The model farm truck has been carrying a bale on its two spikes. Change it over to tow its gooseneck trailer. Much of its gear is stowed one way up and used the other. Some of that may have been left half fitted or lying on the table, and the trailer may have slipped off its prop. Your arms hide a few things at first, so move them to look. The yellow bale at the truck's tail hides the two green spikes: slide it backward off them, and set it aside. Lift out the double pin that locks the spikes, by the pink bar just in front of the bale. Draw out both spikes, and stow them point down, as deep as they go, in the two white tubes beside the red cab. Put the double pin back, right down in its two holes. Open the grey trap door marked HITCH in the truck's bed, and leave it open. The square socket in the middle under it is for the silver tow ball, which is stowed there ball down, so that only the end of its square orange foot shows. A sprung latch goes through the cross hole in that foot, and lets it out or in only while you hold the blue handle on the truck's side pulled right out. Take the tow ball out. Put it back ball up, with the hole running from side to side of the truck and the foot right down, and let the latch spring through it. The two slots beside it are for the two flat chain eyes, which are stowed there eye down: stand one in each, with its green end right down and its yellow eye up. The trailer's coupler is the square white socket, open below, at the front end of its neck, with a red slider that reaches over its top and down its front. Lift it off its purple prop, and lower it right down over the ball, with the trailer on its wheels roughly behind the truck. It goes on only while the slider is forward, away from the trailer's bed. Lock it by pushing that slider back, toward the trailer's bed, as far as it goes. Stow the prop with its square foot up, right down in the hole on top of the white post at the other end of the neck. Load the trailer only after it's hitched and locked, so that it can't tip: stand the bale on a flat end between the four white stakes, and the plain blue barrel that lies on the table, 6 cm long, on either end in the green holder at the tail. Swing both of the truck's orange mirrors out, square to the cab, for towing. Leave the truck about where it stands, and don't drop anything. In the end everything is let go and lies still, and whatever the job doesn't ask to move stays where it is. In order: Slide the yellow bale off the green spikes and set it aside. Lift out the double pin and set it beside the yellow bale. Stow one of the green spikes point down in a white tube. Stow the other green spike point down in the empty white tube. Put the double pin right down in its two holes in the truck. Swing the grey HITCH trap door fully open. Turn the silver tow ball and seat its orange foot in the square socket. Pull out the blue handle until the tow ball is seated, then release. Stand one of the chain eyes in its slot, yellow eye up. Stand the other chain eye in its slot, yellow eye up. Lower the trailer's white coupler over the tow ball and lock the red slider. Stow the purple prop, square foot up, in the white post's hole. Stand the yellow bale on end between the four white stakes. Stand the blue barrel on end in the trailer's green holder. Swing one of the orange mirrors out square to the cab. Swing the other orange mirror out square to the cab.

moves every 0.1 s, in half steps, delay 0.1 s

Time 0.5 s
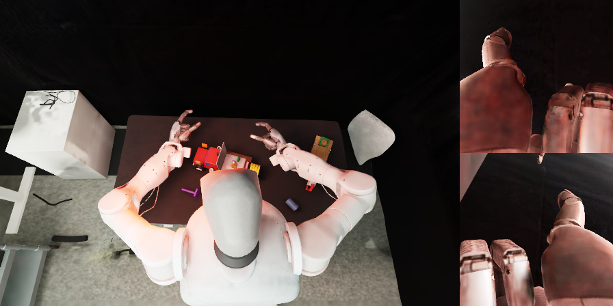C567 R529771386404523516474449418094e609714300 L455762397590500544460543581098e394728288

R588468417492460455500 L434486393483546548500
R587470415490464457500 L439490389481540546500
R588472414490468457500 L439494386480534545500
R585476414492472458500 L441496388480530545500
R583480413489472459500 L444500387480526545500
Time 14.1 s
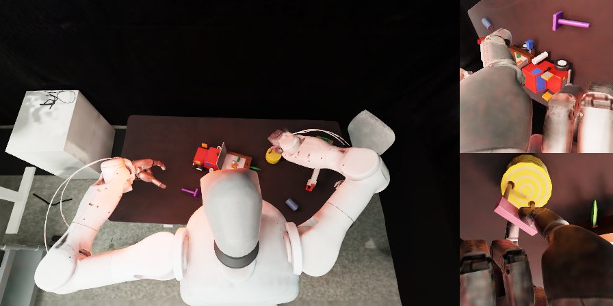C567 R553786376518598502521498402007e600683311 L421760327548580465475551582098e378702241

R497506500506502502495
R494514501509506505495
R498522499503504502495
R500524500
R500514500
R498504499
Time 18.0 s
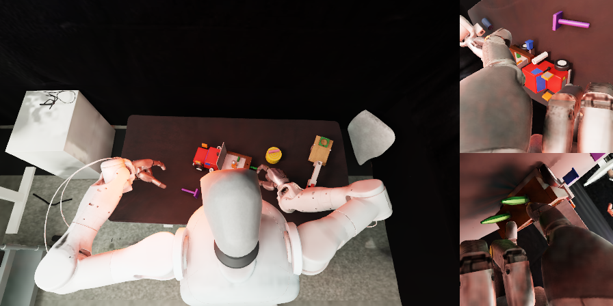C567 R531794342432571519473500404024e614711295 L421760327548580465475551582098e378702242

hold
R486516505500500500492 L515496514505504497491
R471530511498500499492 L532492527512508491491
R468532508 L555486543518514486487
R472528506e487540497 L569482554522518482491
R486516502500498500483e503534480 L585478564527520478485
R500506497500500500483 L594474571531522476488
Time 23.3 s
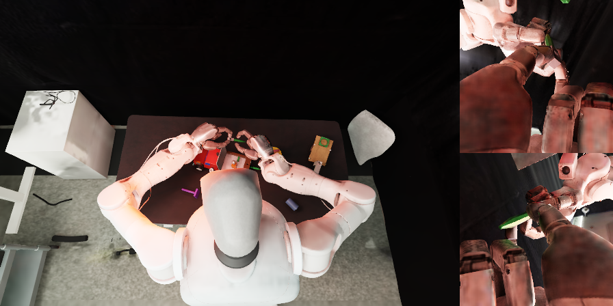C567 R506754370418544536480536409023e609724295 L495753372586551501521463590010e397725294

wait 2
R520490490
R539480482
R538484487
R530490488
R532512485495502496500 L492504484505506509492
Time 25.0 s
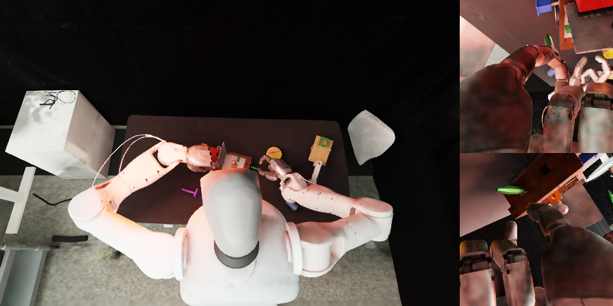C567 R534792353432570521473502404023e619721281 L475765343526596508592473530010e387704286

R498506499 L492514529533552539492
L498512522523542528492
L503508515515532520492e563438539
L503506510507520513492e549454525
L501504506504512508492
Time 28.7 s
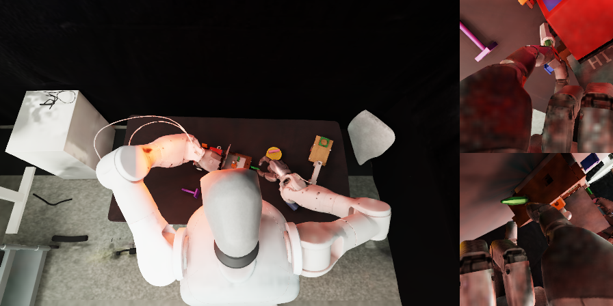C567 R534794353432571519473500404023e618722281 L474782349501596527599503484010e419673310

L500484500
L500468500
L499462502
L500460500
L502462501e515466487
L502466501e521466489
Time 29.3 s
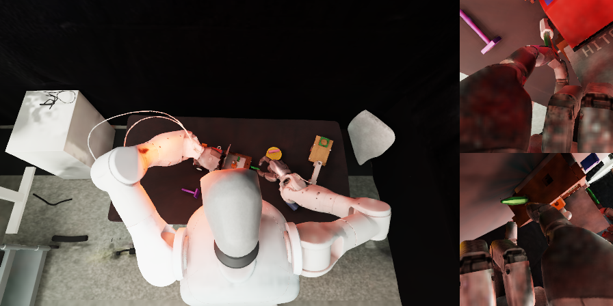C567 R534794353432571519473500404023e618722281 L474773349501596527599504484010e419668307

L502484501
L500500500
hold
hold
hold
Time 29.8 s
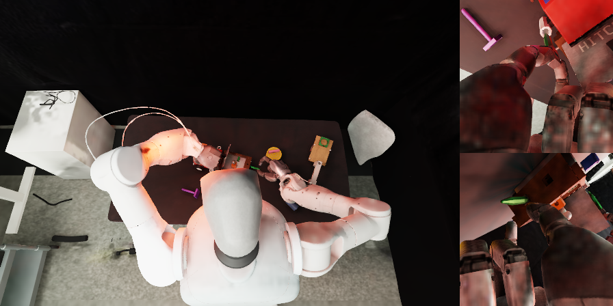C567 R534794353432571519473500404023e618722281 L474770349501596527599504484010e421664306

hold
L500506500500502497492
L501510498499502494492
L500514500
L499518502
L500528500
L500536500e513518515
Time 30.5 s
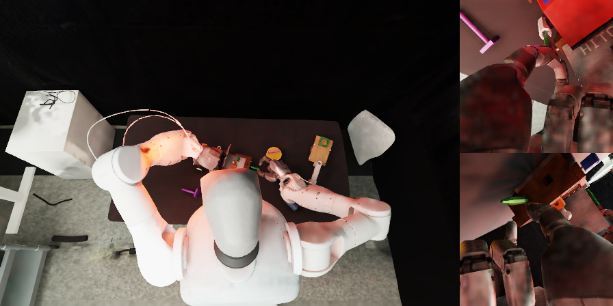C567 R534794353432571519473500404023e618722281 L474774349504596527599501483010e421667308

L500540500e514522518
L501542498
L500538500
L500532500
L500516500
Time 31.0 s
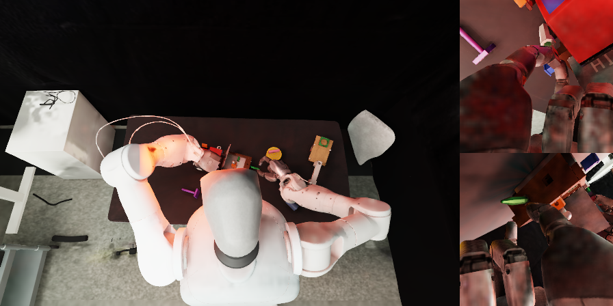C567 R534794353432571519473500404023e618722281 L474784349504596526598501483010e423673311

L502508501
hold
hold
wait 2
R486516505500498500493 L502500501500498500517
R471530511500498500493 L502500501500498500517
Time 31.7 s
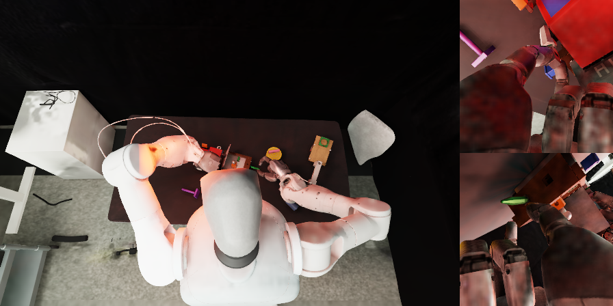C567 R534795353433571519473500404023e618723282 L474786349503596526598501483010e423674312

R468530508 L503500500500500500512
R472528506
R485516503500500500483 L499476494
R494504501500500500483 L499454489
R500500500500500500494 L497452495496486492500
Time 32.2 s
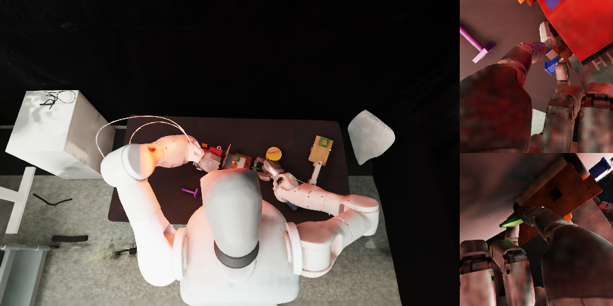C567 R528801355432571519473500404008e613728285 L474782348503596526598501483023e422672311

R501500498500500500494 L496458499492474484500
R501500498500500500494 L497462508487456472500
L499464514481440462500
R521500493 L498464522478432457500e420532460
R540500488 L500462526475430455500e419540457
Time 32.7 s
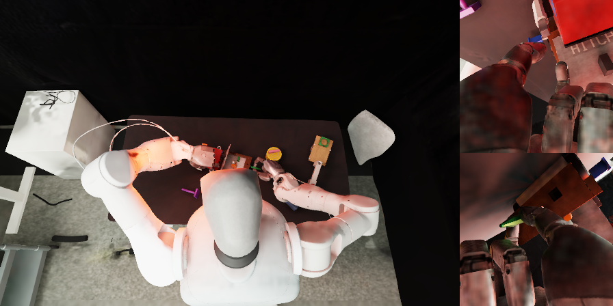C567 R528801355432571519473500404008e613728285 L474772349516597519597481516023e412670304

R540502488 L503462528471430452500
R533500490 L504464531469432453500
R525486497505502504494 L507466533463434453500
R520470503511504506494 L510466536460436454500
R513444515518504509494 L510466539457438454500
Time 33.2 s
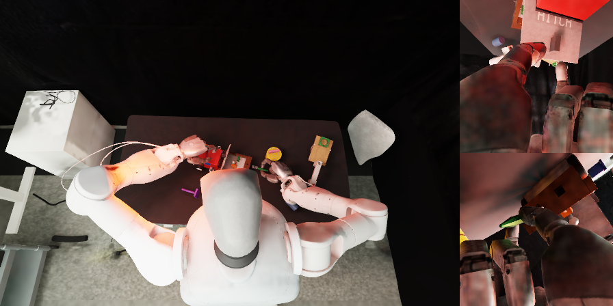C567 R537799353431570521472502404008e617724281 L475762358551585512543462582023e395681294

R510422526526502513494 L514466541456438453500
R484410543530498516494 L517468544452442455500
R458402556532496517495 L518472545447446454500
R438406560529496518495 L522474543445450454500
R426414562526494515495 L525476543442452454500
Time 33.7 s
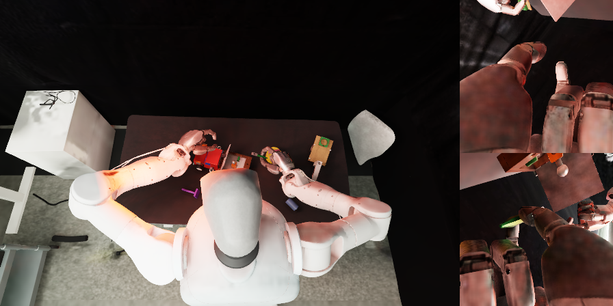C567 R533777363423552536471522407008e617723282 L479753370577562514480502598023e392689293

R419420561523494516495e460546535 L529478541440456456500
R418422560520496516495e452550536 L530482539439460455500
R429440549513496515495 L529488531442466457500
R438446540512496514495 L529492525447472461500
R456462527508498509495 L522494517459482471500
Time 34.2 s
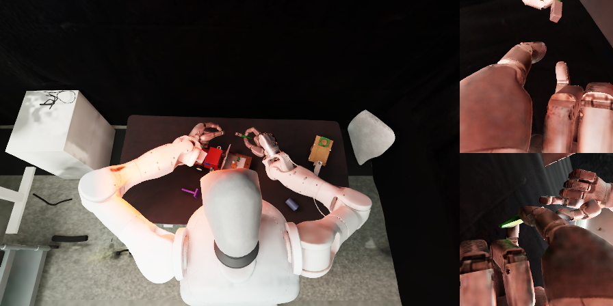C567 R513757379415533541471535411008e607733291 L487748379591535520461565565023e395694298

R471474518503500505495 L518496509469488478500
R487488510e487518497 L512498507480492487500
R496496502e494520488 L508500503489496491500
L504500501494498495500
hold
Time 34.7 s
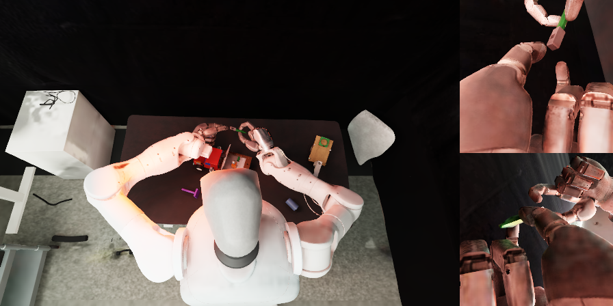C567 R508753382414529542470536412008e602736294 L490748382594525522467583545023e398697301

hold
hold
L517504508502502497494
L533510513505504494494
L537512508504504495500
L532508505
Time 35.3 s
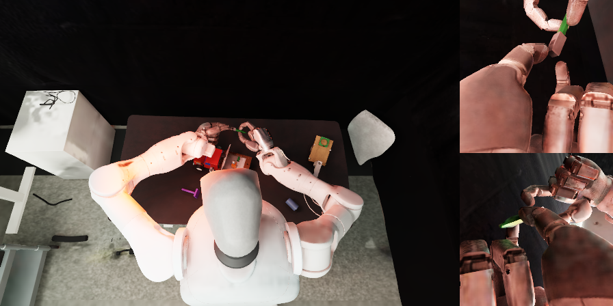C567 R508753382414529542470536412008e602737294 L494749383595522521470583547019e400699303

Re497512490 L516504502500500500482
Re497512490 L504502501500500500482
L499502502500500500491
L499500502500500500491
L499500502500498500491
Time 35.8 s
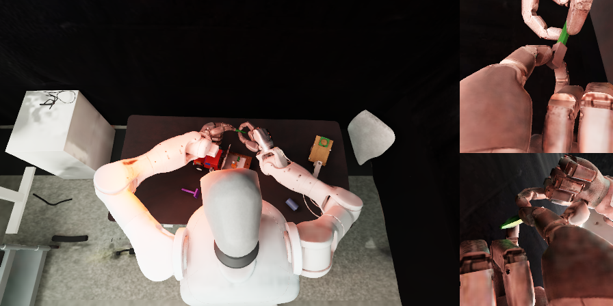C567 R508753382414529542469536412008e602738293 L498750384596521520471583548011e402700305

R500498500500500500520
R500500500500500500520
R500500500500500500513
hold
hold
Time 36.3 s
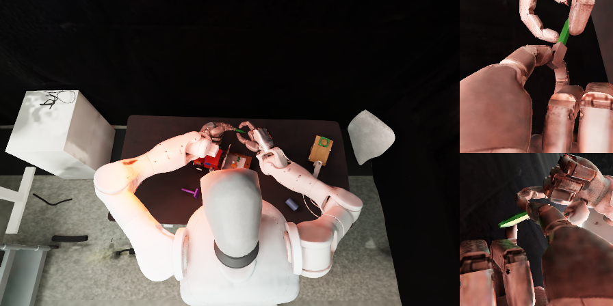C567 R508753382414529542470536412023e602738292 L498750384595521521471583547010e402700305

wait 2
R521494489
R542486479
R552494482501496486500
R554504486502490471500
R569530490498484450500 L494508498505504514492
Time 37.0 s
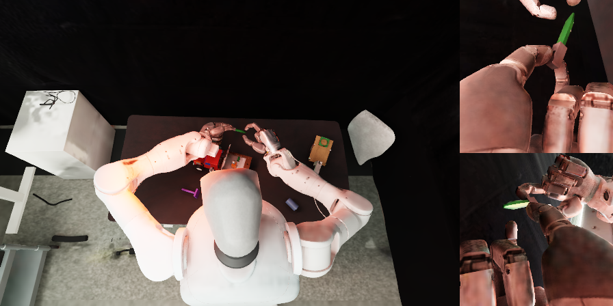C567 R516752378415536539475538411023e609732288 L498750384595521521471583547010e402699305

R581554494493480431500 L487514497510506526492
R592572499484484424500 L480522497518510539492
R598586501476490423500 L472532496523512551492
R593592502472494425500 L468538493526518564492
R586594501471496427500 L461544488530522575492
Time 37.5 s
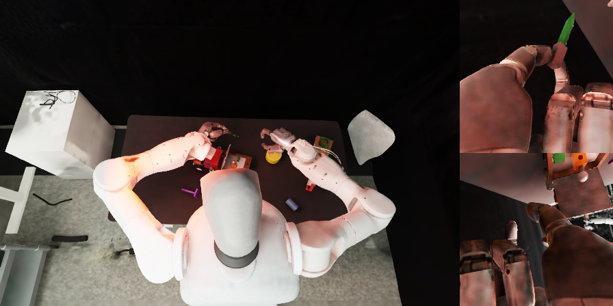C567 R539770377452586518512527405023e617718287 L492756383584551519449560562010e406691307

R566578501477496439500 L463542486529526573492
R547564499479498448500 L466542481526530571492e579416519
R527544498486498463500 L475534483521526557492e586424517
R512526501492498478500 L484526488517522546492
R506512502496498489500 L493526492511514529492
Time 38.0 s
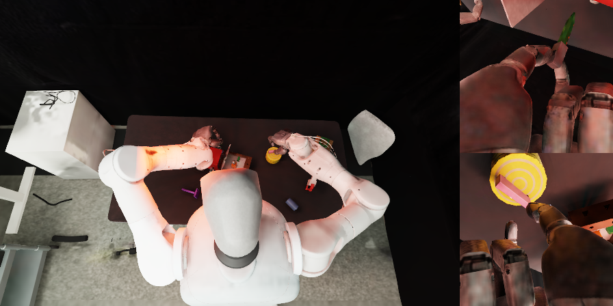C567 R552788377498600499522500402023e614717293 L483767379544587520445508583010e421673311

L498524496505506514492
L498514499e526494505
Le517490501
hold
hold
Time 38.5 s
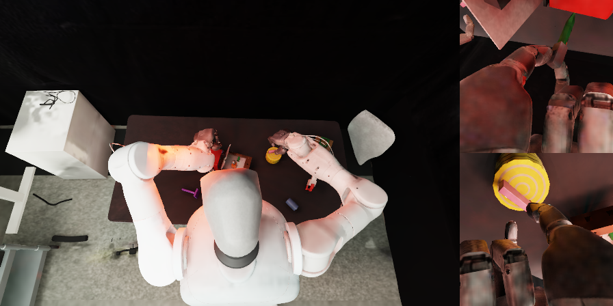C567 R552789377501600498522498403023e613717295 L482771378536591521449500586010e429670313

hold
hold
hold
L502504501495500503492
L505508504489500507492
L505506504491500508492
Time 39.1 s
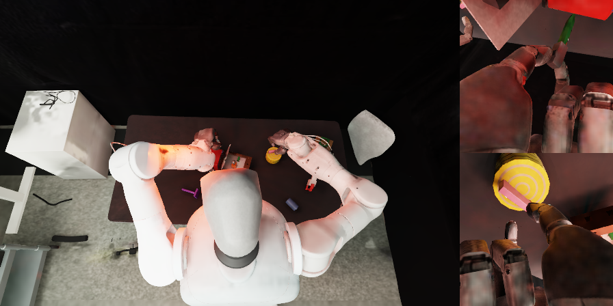C567 R552789377501600498522498403023e613717295 L482771378534592519449501586010e430670313

L503504502492500507492e537484501
L503512500e536490503
L503520500
L500536500
L500546500
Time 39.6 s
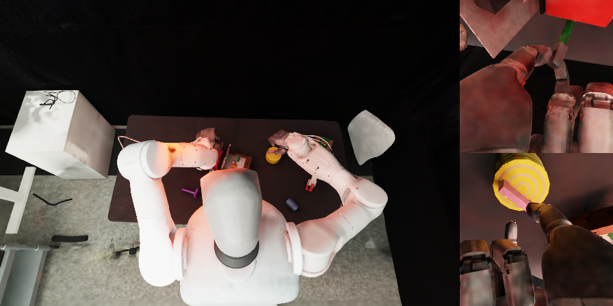C567 R552789377501600498522498403023e613717295 L483775379531594515449503586010e436670314

L500544497
L500538497
L501520498
L501506498
hold
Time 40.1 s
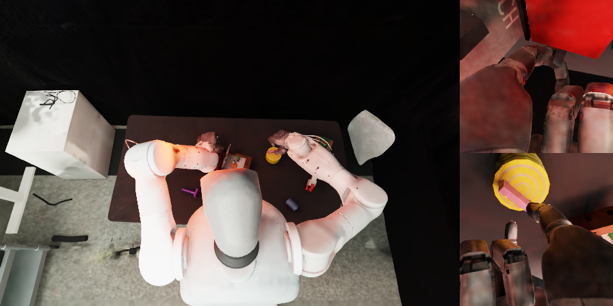C567 R552789377501600498522498403023e613717295 L483784379531594515449503586010e437676317

hold
R500522500502504501493 L500500500500502500514
R497546500502506501493 L500500500500502500512
R497548498 L500500500500500500508
R498540499
R500522500500502500483 L492478497
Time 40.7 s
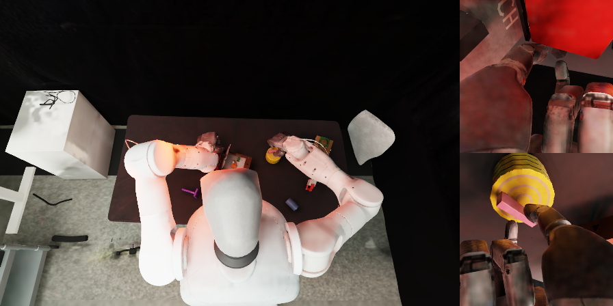C567 R552797377501600499520499402018e611720295 L483784379531594515449503586018e437676317

R498504499500500500483 L485456493
R500500500500500500495 L487446487496506489500
R500500500500500500495 L490446480489510479500
R500500500500500500495 L500434457484526462500e412472454
L513424434483542451500e398484443
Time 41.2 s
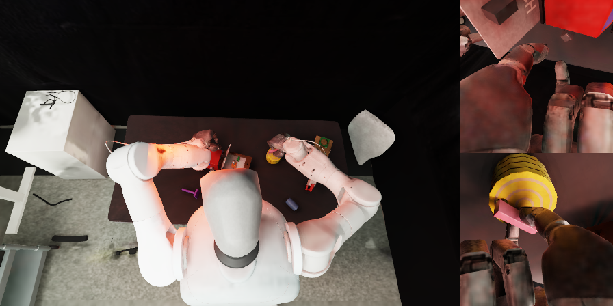C567 R552799377501600499520499402007e611721295 L481772374543590506457515589018e426669310

R500480500 L514416420492550458500
R500458500 L519414408502558466500
R500448503 L515424415510554477500
R502448501 L509434423514548488500
R500460500 L506454444512534494500
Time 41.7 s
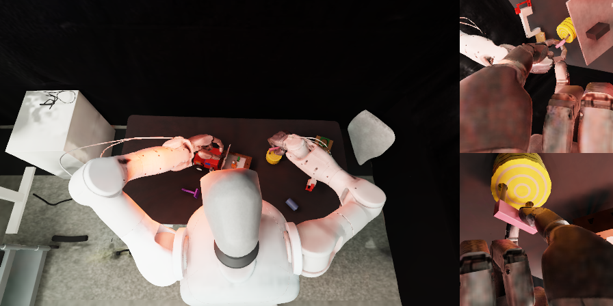C567 R552790377501600499520499402007e612718295 L485751352563574476511522597018e408664296

R500476500500498500495 L504470465510522497500
R486478492500486503495 L504486482506512499500
R473476486501474506495 L500496497e484512495
R451470472499460507495 Le482514496
R432464457499448507495
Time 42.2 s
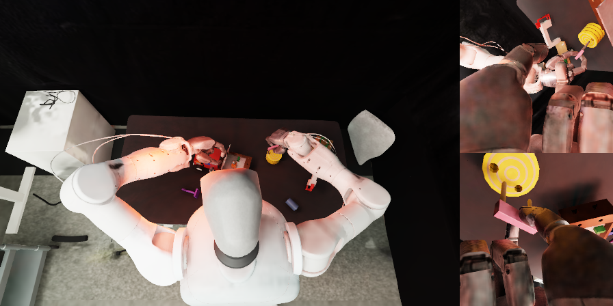C567 R547783374498600499534499406007e613715295 L486746346561574471526516595018e404662292

R415464446501438508495
R404468438501432508495
R410478437502430501495
R416486439504430498495e465478551
R436496455505442497495e465470548 Le490510497
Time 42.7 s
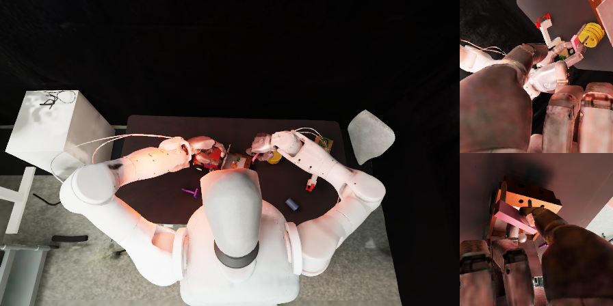C567 R524775358495600497582502443007e609713301 L486746346561574471526516595018e404663292

R458500470506452492495 Le487512497
R476504482506468492495
R486504489504482495495
R494512495501492498495e486472517
R497518500e488468516
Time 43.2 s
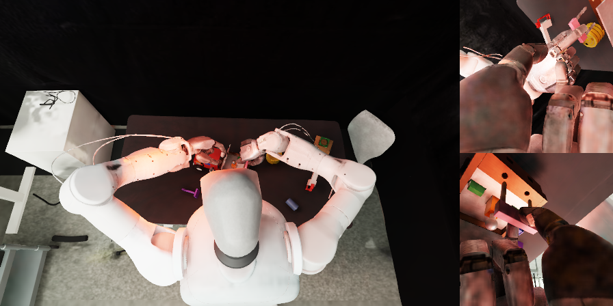C567 R516777351501600500596499472007e603709309 L486746346561574471526516595018e402664291

R499508504
hold
hold
hold
R503504500501504506495
R504510498503508510495
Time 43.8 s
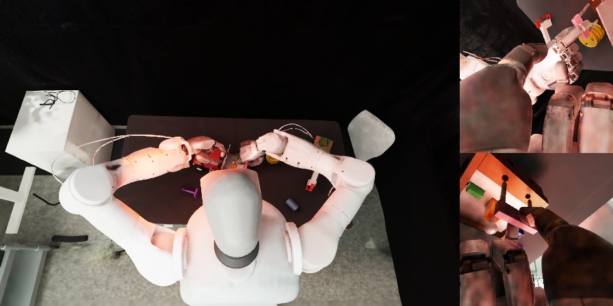C567 R516778351500600500596500472007e602705311 L486746346561574471526516595018e402664291

R502512497503508510495
R501510498501506508495e504482498
R503516500e497478508
R502522501
R500514500
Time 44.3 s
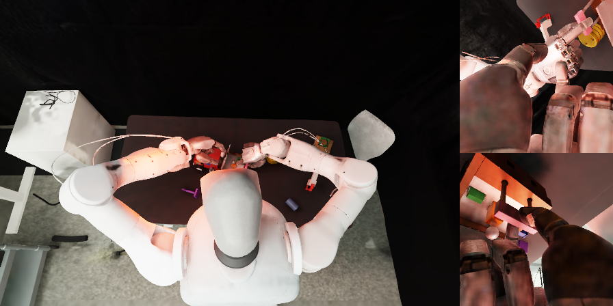C567 R516782351494600502594507467007e603704309 L486746346561574471526516595018e402664291

R500504500
hold
hold
R500518500 L498510493504506508500
R500536500 L496520489510512516500
R498538499 L494534482517522526500
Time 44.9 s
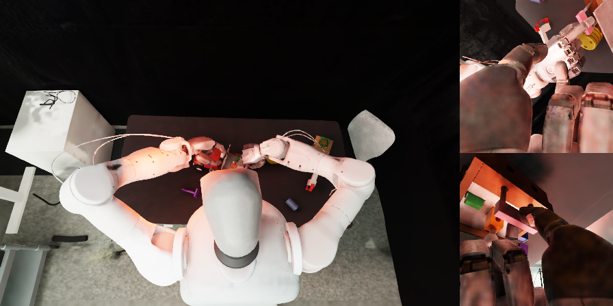C567 R517786351494600502594507467007e602705310 L486747345557577471528515595018e404663292

R498532499e485496513 L491544475524532534500
R500518500500500500517e487484513 L488556470532542540500
R500502500500500500517 L485566468535550546500e554476522
R500498500500500500512 L483572466539554548505e563480527
L486574466541558545505
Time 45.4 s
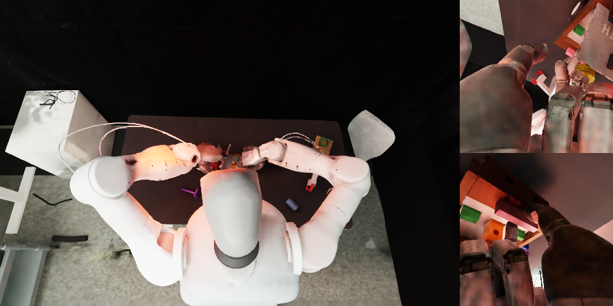C567 R516791351494600502594507467019e600705312 L483761338515598484559505581019e416657297

R503478500 L486576469542560540505
R504456498e508462496 L487576472542562538500
R498448503499512502500e512462494 L488572476539560531500
R492450507498522503500 L492568478539556525500
R472454513496538505500 L494556482531546519500e518542535
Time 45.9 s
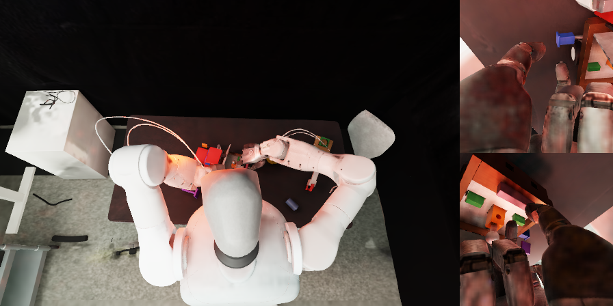C567 R516782351493600501592507462020e601700312 L480781331482595527592506539024e439656305

R451454520495554506500 L495546486525538514500e485546532
R454470517494544501500 L498530493518524506500
R462486513497532495500 L499520494512516504500
R464490510498516496500 L498510499506508502500e467522507
R468490508 Le446520504
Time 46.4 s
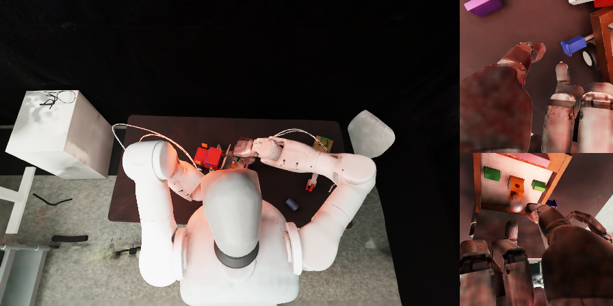C567 R505774356492600500572506431020e600699313 L479790329484586549598511514024e442664312

R471488508
R471486508
R470486509
R470488509 Le477510500
R475494506 Le473510499
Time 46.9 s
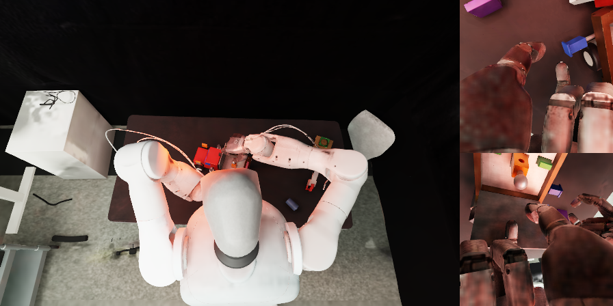C567 R497771358493600500572505431020e594699317 L479790329484586549598511514024e435666312

R481496505501502498500
R494502501505510497505
R507506495507516495505
R516514490510530490507
R521522486514540485505
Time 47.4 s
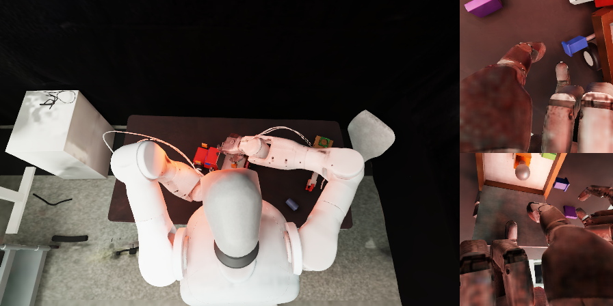C567 R495771358496600505564506424025e592701318 L479790329484586549598510514024e433667312

R521522486515542484507
R520520485517540485505
R513514487510528490505
R525520491506528492500e486714400
R521516493502518494500e483620434
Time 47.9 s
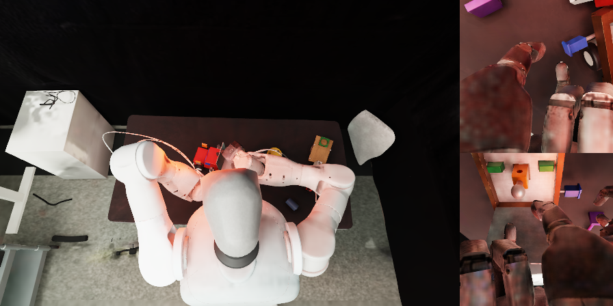C567 R499774355511598518539512409034e592724311 L479790329484586549598511514024e432667312

R506510492
hold
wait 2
R496522505496500492491
R494544511495500483491
R498542509497498490500
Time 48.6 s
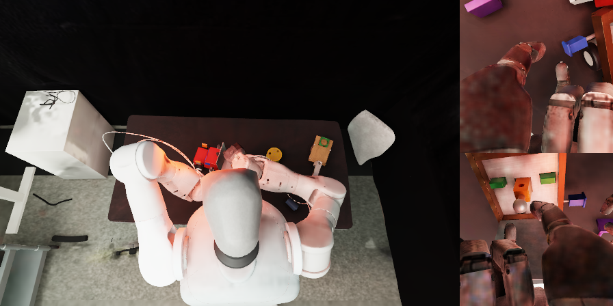C567 R500779356518597515535508407029e589738305 L479790329484586549598511514024e432667312

R505536507
R505520504500500500482e499514489
R500506500500500500482e496514489
R500502497500500500493
R501502498500500500493
